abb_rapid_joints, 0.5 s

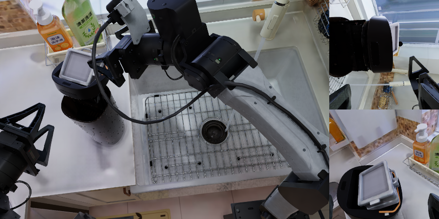R joints 39 98 112 -37 -25 7, 337 108 410, 39 85 -35, 83 -49 -27, 97. L joints 44 48 74 -68 64 -48, 213 249 377, 86 -41 -30, 24 -18 95, 69. Camera -1 7 858, 39 1 -92, -11 -99 -6
T_ROB_R: MoveAbsJ [38.8,97.8,111.6,-36.8,-24.7,6.8], vmax, fine, tool0;
T_ROB_R: g_MoveTo 97.4;
T_ROB_L: MoveAbsJ [44.4,48.4,74.1,-67.6,63.6,-47.7], vmax, fine, tool0;
T_ROB_L: g_MoveTo 68.6;

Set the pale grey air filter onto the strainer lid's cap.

T_ROB_R: MoveAbsJ [38.4,95.7,109.2,-37.4,-27.0,6.3], vmax, fine, tool0;
T_ROB_R: g_MoveTo 97.9;
T_ROB_L: g_MoveTo 69.3;
